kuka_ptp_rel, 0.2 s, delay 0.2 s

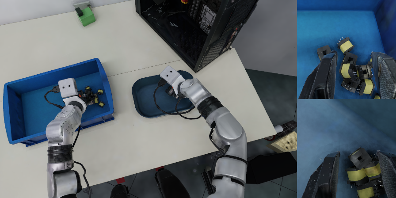R joints -77 -45 73 45 62 40 23, 419 -178 30, 48 21 -85, 55 -83 11, 34. L joints -60 31 -14 34 -53 51 11, 466 142 74, 76 -19 -63, -8 -98 20, 32. Camera 118 -9 761, 35 -9 -93, -25 -97 0

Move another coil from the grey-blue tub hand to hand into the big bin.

R: PTP_REL {A1 -0.11, A2 0.63, A3 0.11, A4 1.25, A5 -0.33, A6 -0.41, A7 0.58}
R: GRIP(34.7)
L: GRIP(33.0)
